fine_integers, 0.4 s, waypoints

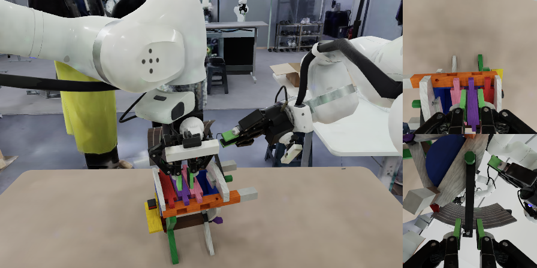R 566 -65 234, -45 88 -16, -53 -11 84, 25. L 404 25 221, 1 1 -100, -30 95 1, 17. Camera -90 -28 567, 90 3 -44, 3 -100 -2
56608,-6523,23422,-11500,20547,19966,2470,40448,2526,22078,-4810,30887,124,1678

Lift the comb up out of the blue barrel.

56616,-6529,23415,-11492,20546,19947,2431,40301,2394,18041,-4802,31009,17,1612
